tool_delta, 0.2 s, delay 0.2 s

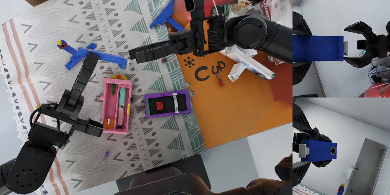R -29 516 108, -93 -18 -32, -28 91 30, 71. L -134 501 107, 47 -15 87, -26 92 30, 56. Camera 808, 1 100 -1, 100 -1 0

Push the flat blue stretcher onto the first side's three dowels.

R514508509498498501502 L500500500500500500459
